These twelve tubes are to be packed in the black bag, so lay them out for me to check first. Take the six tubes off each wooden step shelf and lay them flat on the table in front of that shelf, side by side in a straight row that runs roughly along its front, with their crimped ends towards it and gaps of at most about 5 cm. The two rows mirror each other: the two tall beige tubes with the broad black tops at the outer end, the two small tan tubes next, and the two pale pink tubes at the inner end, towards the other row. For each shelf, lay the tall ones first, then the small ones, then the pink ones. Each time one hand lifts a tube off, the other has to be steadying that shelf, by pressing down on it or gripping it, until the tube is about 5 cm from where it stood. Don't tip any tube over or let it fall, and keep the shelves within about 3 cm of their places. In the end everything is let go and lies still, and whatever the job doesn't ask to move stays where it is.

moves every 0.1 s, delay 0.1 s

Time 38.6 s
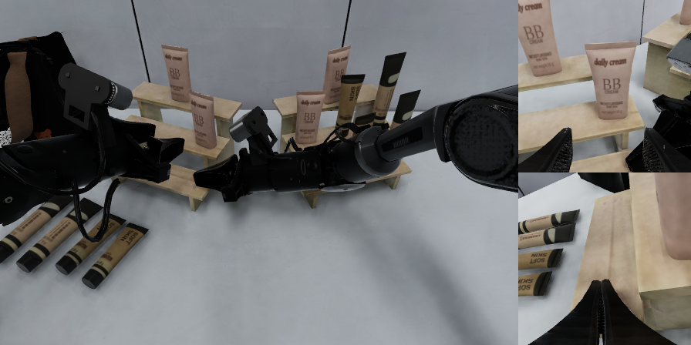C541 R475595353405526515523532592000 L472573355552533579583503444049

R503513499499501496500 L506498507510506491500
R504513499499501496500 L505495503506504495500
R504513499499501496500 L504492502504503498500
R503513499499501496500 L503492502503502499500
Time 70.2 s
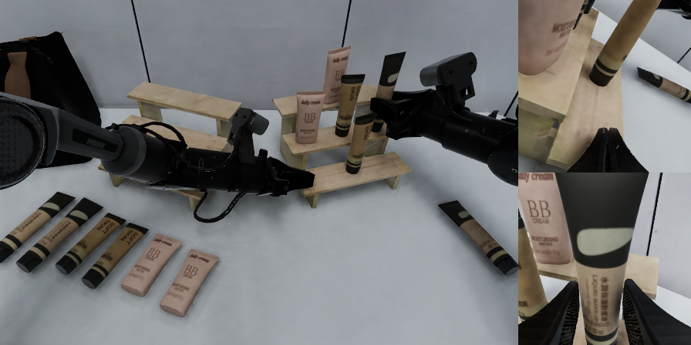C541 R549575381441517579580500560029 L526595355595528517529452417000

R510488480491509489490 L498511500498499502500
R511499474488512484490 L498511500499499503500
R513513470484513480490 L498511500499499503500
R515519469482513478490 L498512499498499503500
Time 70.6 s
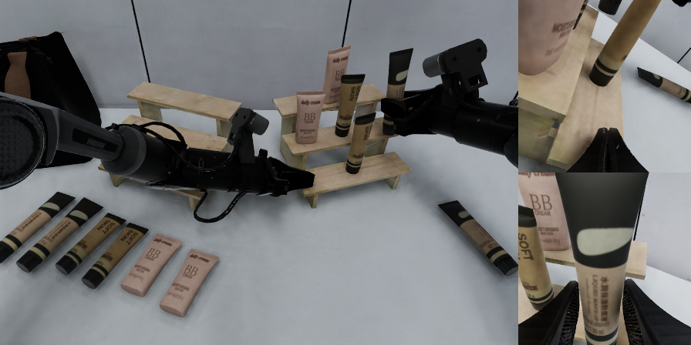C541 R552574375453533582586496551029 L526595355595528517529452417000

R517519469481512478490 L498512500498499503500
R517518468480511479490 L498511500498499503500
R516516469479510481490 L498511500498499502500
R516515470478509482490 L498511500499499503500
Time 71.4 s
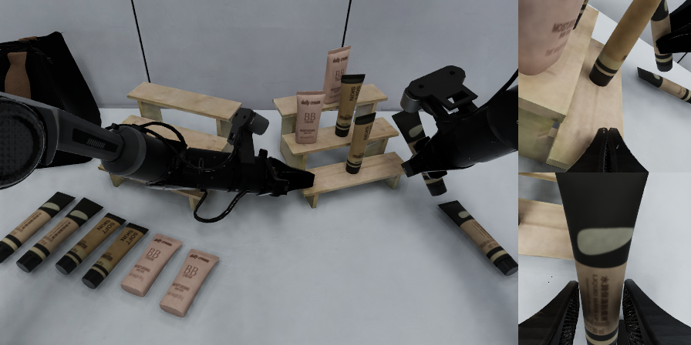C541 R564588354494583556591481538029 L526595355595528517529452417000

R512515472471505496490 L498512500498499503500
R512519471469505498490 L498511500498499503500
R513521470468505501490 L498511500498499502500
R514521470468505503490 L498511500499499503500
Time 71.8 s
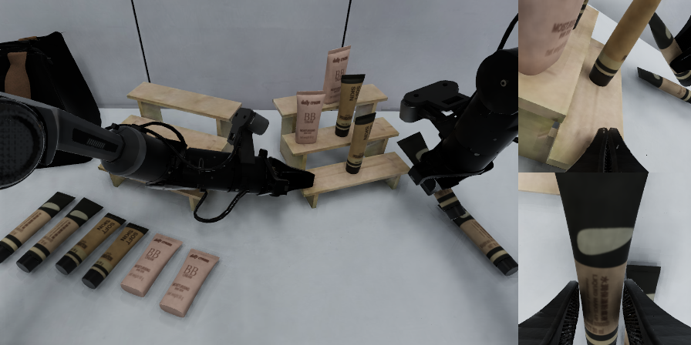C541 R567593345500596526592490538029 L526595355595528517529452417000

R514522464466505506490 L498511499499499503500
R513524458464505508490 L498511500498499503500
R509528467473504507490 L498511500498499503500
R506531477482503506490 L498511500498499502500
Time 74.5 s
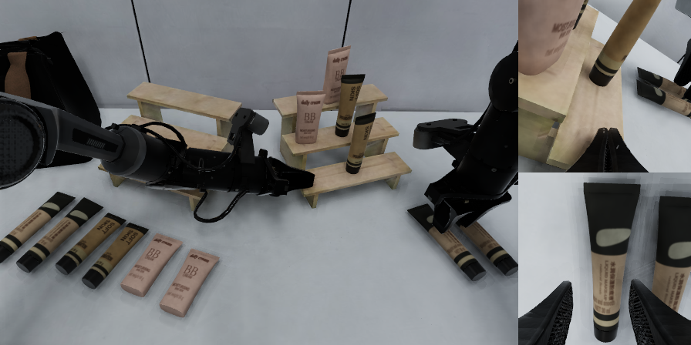C541 R568598334492599508594505534038 L526595355595528517529452417000

R482478519535496501500 L498512500498499502500
R481476520535497503500 L498511500499499503500
R480474520535496504500 L498511500499499503500
R479473520535496506500 L498511499498499503500
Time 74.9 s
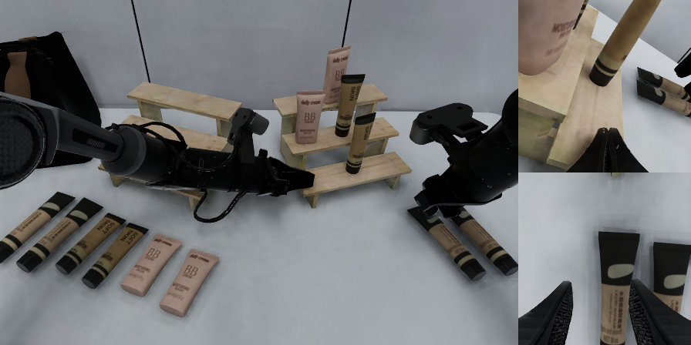C541 R564595339490592538593494537038 L526595355595528517529452417000

R478472519535496508500 L498511500498499503500
R477470518534496510500 L498511500498499502500
R476469517534495511500 L498511500498499503500
R476468517533495514500 L498511500499499503500
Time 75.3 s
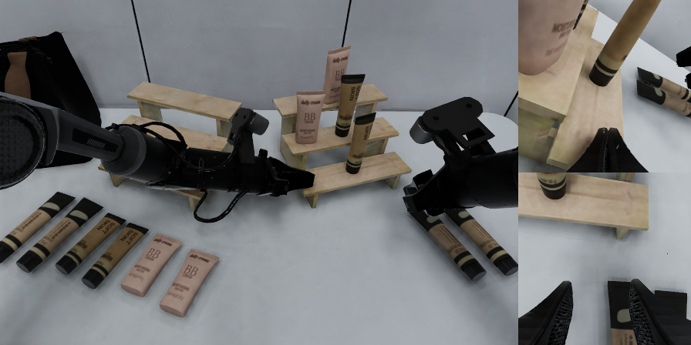C541 R558589344482572567592488538038 L526595355595528517529452417000

R476468516532495516500 L498511499498499503500
R475472514529494518505 L498511500498499503500
R476475512528494519505 L498511500498499502500
R479486509522494518500 L498511499499499503500
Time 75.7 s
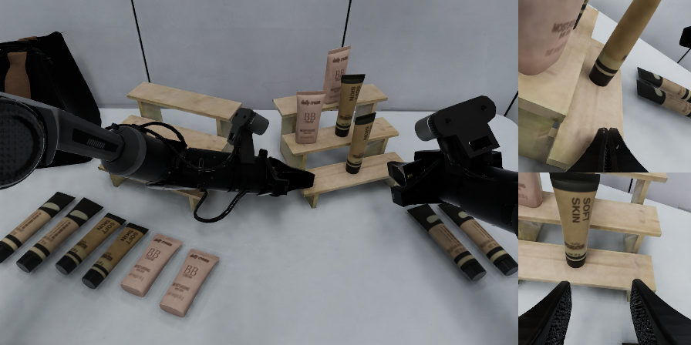C541 R549580350467538586592491539042 L526595355595528517529452417000

R481496507516494517500 L498511499499499503500
R487499504509496512500 L498512500498499503500
R493498502505498507500 L498511500498499503500
R496495501503499503500 L498511500498499503500
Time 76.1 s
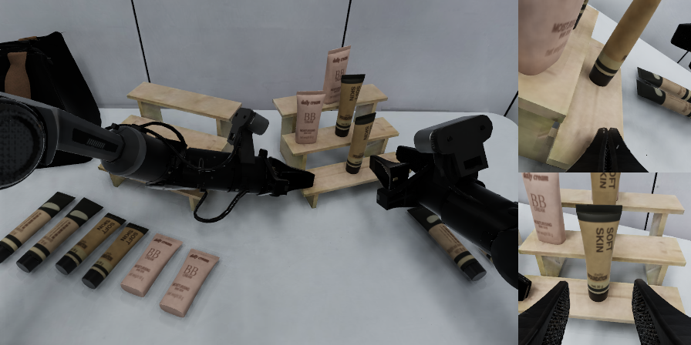C541 R545580352459523589591498542042 L526595355595528517529452417000

R497496501 L498511500499499503500
R497496501 L498511500499499503500
R497496501 L498511500499499503500
R498497501 L498511500498499503500
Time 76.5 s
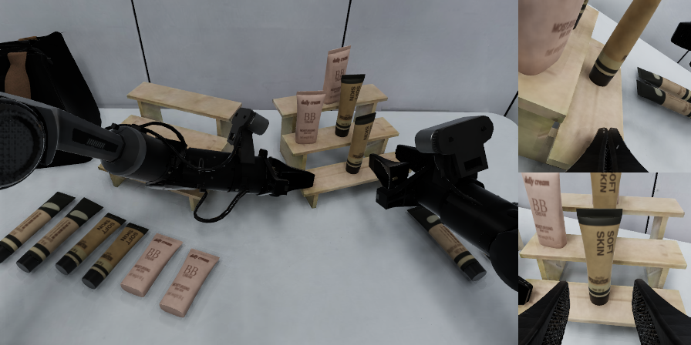C541 R545579352459521589591499542042 L526595355595528517529452417000

R498498501 L498511499498499503500
R499498501 L498511500498499502500
L498511500499499503500
L498511500498499503500
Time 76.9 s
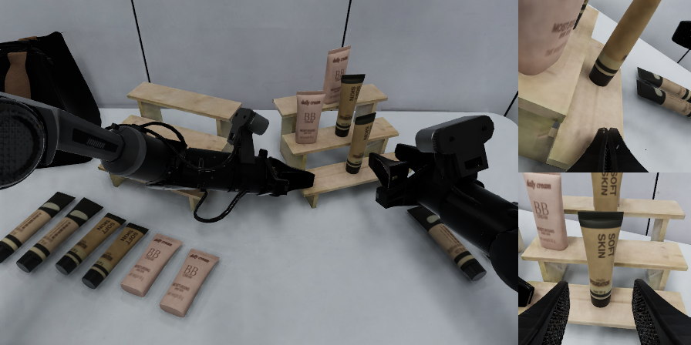C541 R545579352459520589591499542042 L526595355595528517529452417000

L498512500498499503500
L498511500498499503500
L498511500499499503500
L498511500499499503500
R493496518504500502500 L498511500499499503500
R486492537508500503500 L498511499498499503500
R485501537506501503500 L498511500498499503500
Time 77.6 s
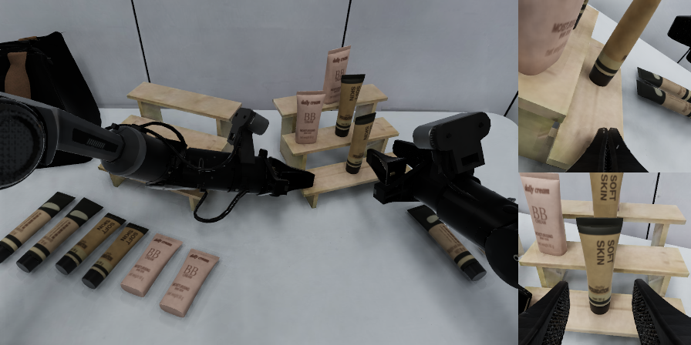C541 R543578355458518589590499543042 L526595355595528517529452417000

R485513527502501502500 L498511500498499503500
R490518515498502501500 L498511500499499503500
R493516510497501500500 L498511500499499503500
R496509507 L498511500499499503500
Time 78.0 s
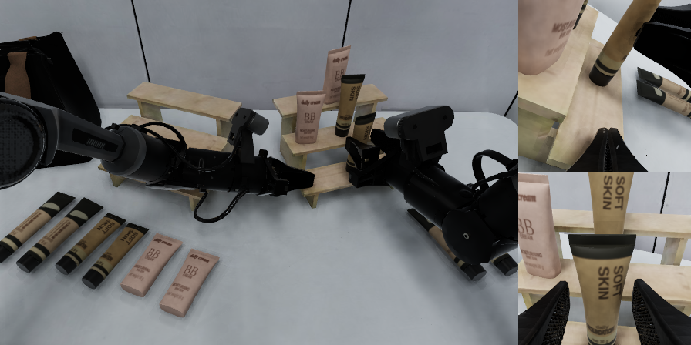C541 R539581364458514590590499543042 L526595355595528517529452417000

R497506506 L498511499498499503500
R498505503 L498511499498499503500
R499505501 L498512499498499503500
R500504500 L498512500498499503500
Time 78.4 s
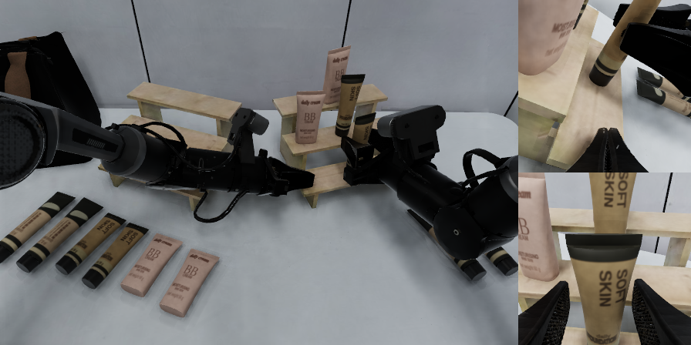C541 R538582366458514590590499543042 L526595355595528517529452417000

R500504500 L498511500498499502500
R500504500 L498511500498499502500
R500504500498501500460 L498511500499499503500
R500503500498501500460 L498511499498499503500
R500502500499501500473 L498512499498499503500
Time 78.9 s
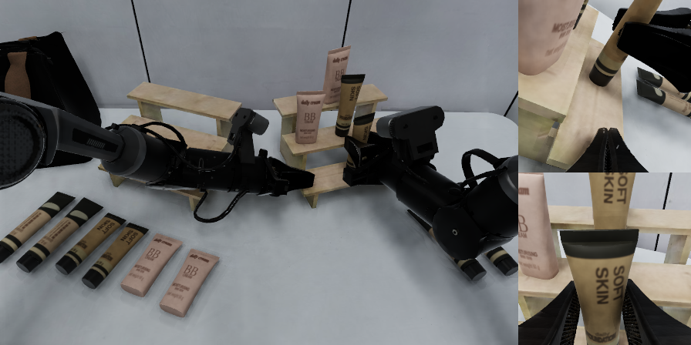C541 R538583366458515590591500542028 L526595355595528517529452417000

R500502499499500500473 L498511500498499503500
R500502499499500500473 L498511500498499503500
R503491494496500498490 L498511500498499503500
R505481489493501496490 L498511500499499503500
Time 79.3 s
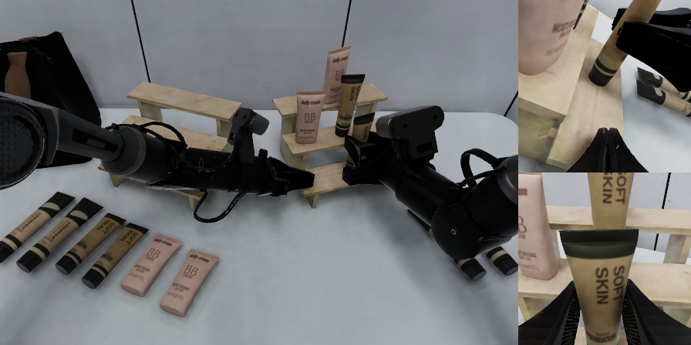C541 R538583366459516590591500542027 L526595355595528517529452417000

R509488483486502492490 L498511500499499503500
R512496480481502489490 L498511500499499503500
R513505480477503488490 L498511499498499503500
R514509480475503487490 L498511499498499503500
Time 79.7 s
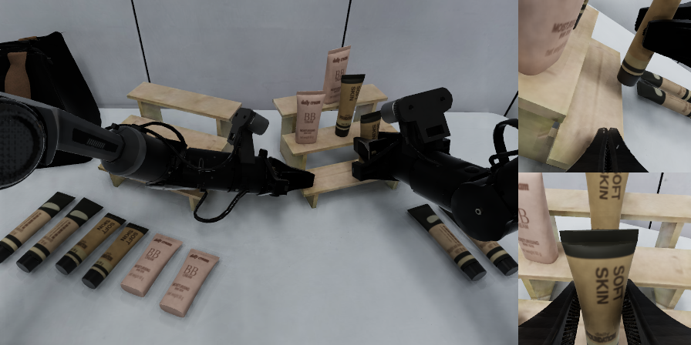C541 R541582361463536586592499540027 L526595355595528517529452417000

R513509481474503488490 L498511500498499503500
R513507483475503488490 L498511500498499503500
R513506483475503488490 L498511500499499503500
R512506483475502489490 L498511500499499503500
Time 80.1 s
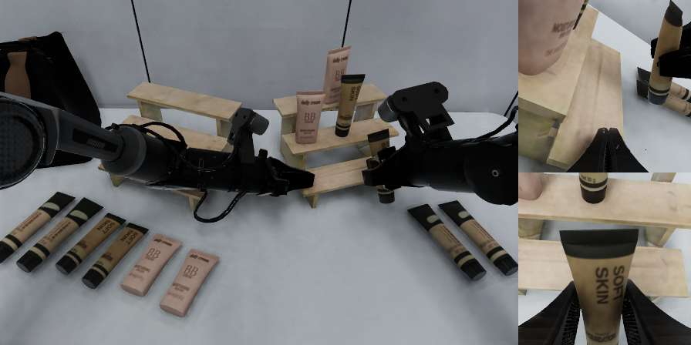C541 R547588353475569568593497537027 L526595355595528517529452417000

R512507483474502490490 L498511500499499503500
R511507482474502490490 L498511500498499503500
R511509482473502491490 L498511499498499503500
R512513481472502491490 L498512499498499503500
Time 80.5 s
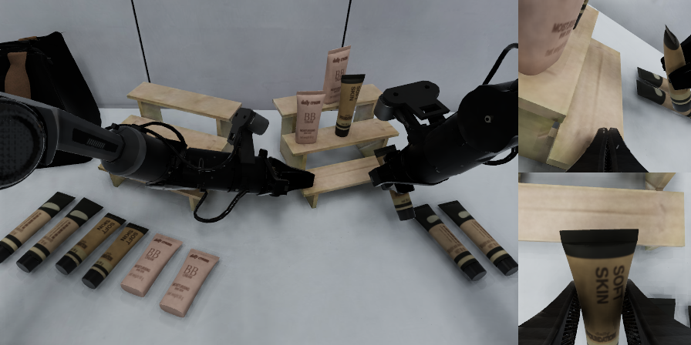C541 R551591346486589544594498534027 L526595355595528517529452417000

R513515480471502491490 L498511500499499503500
R513515480470503491490 L498511500498499503500
R515518472466503490490 L498511500498499503500
R518521463462503490490 L498511500498499502500
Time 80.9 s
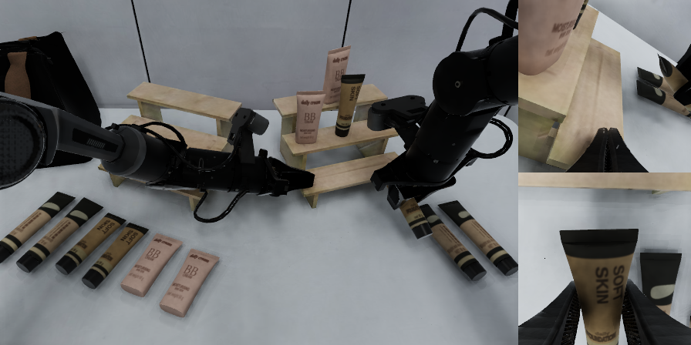C541 R554596340495599515595500532027 L526595355595528517529452417000

R515528468471502493490 L498511500499499503500
R511533477481502496490 L498511499499499503500
R506526491492501498504 L498511500498499503500
R503518499 L498512499498499503500
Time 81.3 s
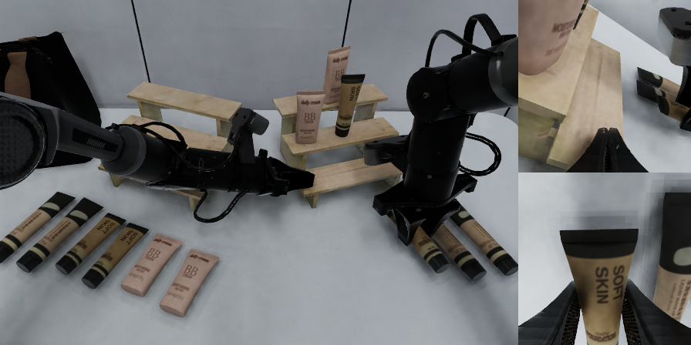C541 R557606329503598483595502530027 L526595355595528517529452417000

R502509502 L498512500498499503500
R502504504 L498511500499499503500
R502501503 L498511500498499503500
R502501502501500501490 L498512499498499503500
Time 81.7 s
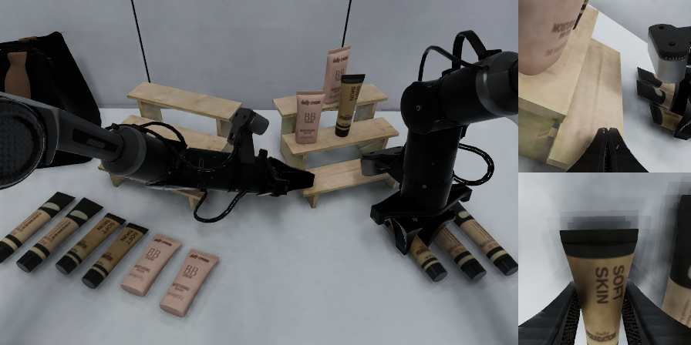C541 R557608329503598482595502530028 L526595355595528517529452417000

R502501502 L498511499498499502500
R503501502501500501504 L498511500499499503500
R503501502 L498511500499499503500
R502501501501500500490 L498511500498499503500
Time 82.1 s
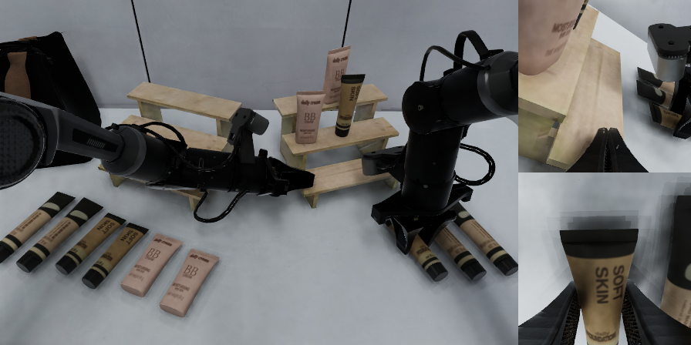C541 R558608330503598483596502529028 L526595355595528517529452417000

L498511499498499503500
R500500499500500500504 L498511500498499503500
L498512500499499503500
R500499500500500500490 L498511500499499503500
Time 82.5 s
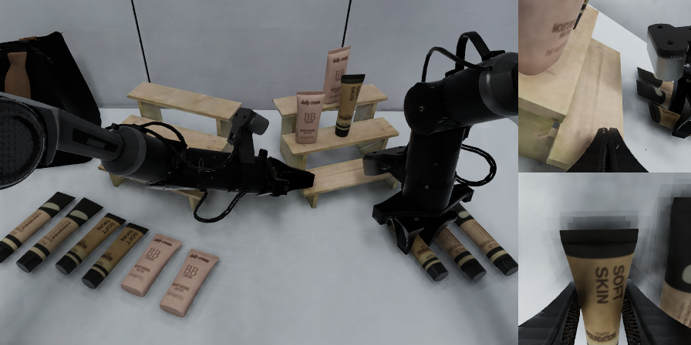C541 R558608330503599483596502529028 L526595355595528517529452417000

L498511499498499503500
R500499500500500500514 L498511500498499503500
R500499500500500500509 L498511500498499503500
R499486500 L498511500498499503500
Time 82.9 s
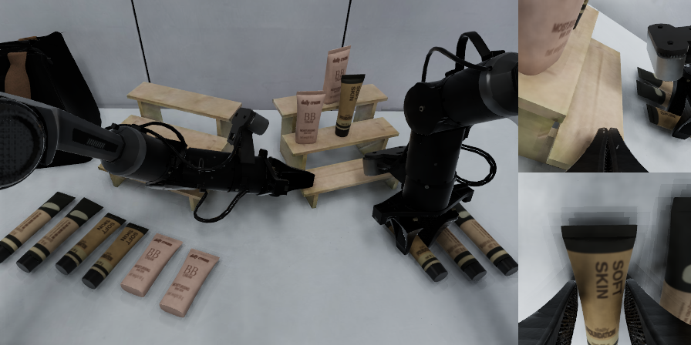C541 R558608330503599483596502529034 L526595355595528517529452417000

R499474500 L498511500499499503500
R494467512512500504500 L498512500499499503500
R489464524524501509500 L498511500499499503500
R487469527530501511500 L498511500498499503500
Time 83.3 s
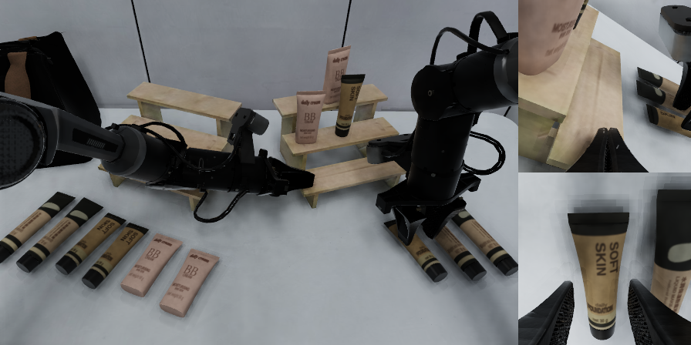C541 R557602331501599489596502529036 L526595355595528517529452417000

R486474527531502512500 L498511499498499503500
R487477524531502511500 L498511500498499502500
R488476524531502511500 L498511500499499503500
R488474524532502511500 L498511499498499503500
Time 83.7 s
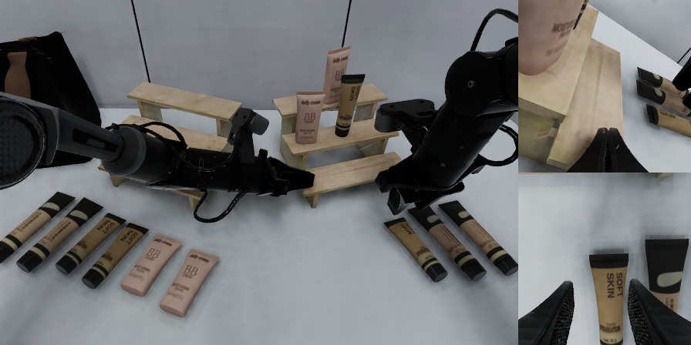C541 R552594340487596527596505528036 L526595355595528517529452417000

R487472525532503511500 L498512500498499503500
R487470525533503510500 L498511500498499503500
R487469525533503509500 L498511500498499502500
R485468524533503509504 L498511500499499503500
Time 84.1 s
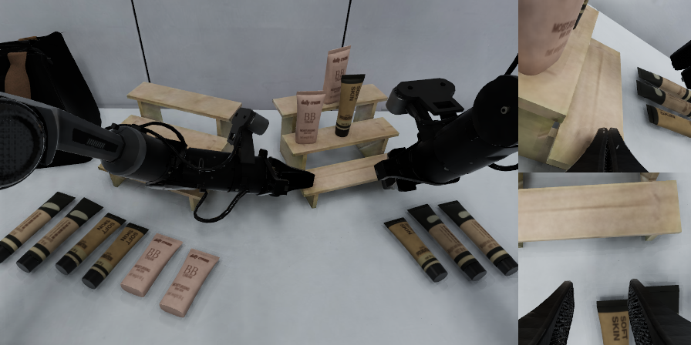C541 R550587347480582554596506527036 L526595355595528517529452417000

R484466524533503509500 L498511499499499503500
R484465524534502507500 L498511499498499503500
R485464523534503507500 L498511500499499503500
R484466522534503506500 L498511500498499503500
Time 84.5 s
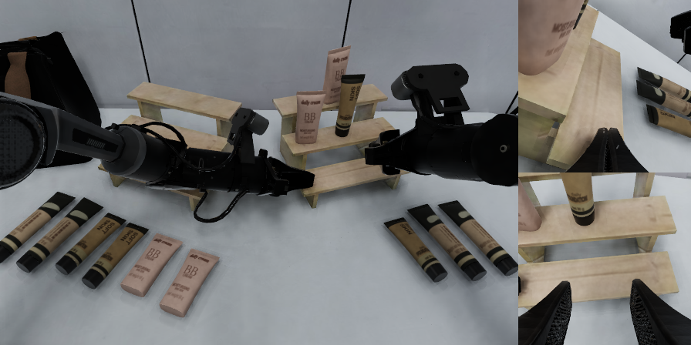C541 R545578355476555580597505525039 L526595355595528517529452417000

R484469521533503505500 L498511500498499503500
R484482518527503503500 L498511500498499503500
R484493514522503502500 L498511500499499503500
R489499508513502501500 L498511500499499503500
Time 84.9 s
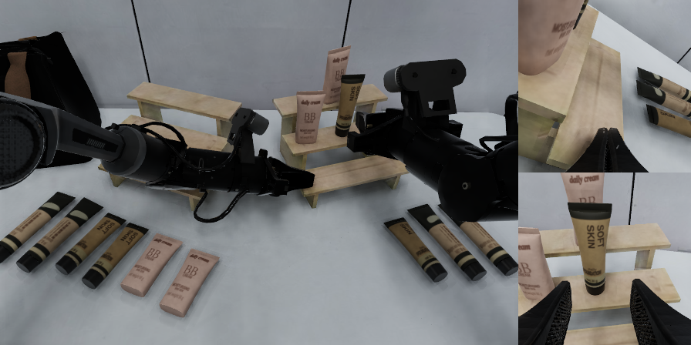C541 R540570363477525594597502523039 L526595355595528517529452417000

R493497505507501501500 L498511500499499503500
R496495504504500500500 L498511499498499503500
R496495503 L498511500498499503500
R496496502 L498511500498499503500
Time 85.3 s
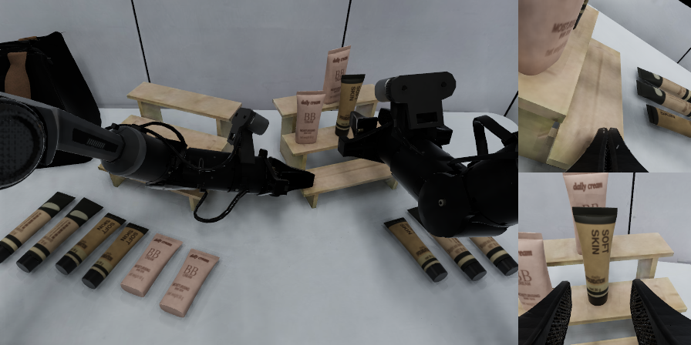C541 R539570364479518596598501522039 L526595355595528517529452417000

R496496502 L498511500499499503500
R496497502 L498511500499499503500
R497498501 L498511499499499503500
L498511499498499503500
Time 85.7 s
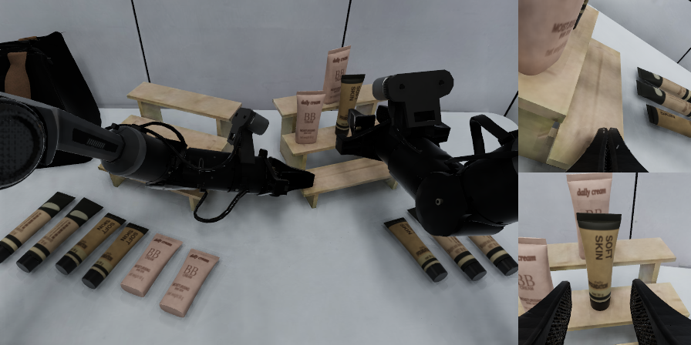C541 R538570364478517596598500522039 L526595355595528517529452417000

L498511500498499503500
L498512500498499503500
L498511500499499503500
R497495519503500502500 L498511500499499503500
R493490537505500503500 L498511500498499503500
R495500538503500502500 L498511499498499503500
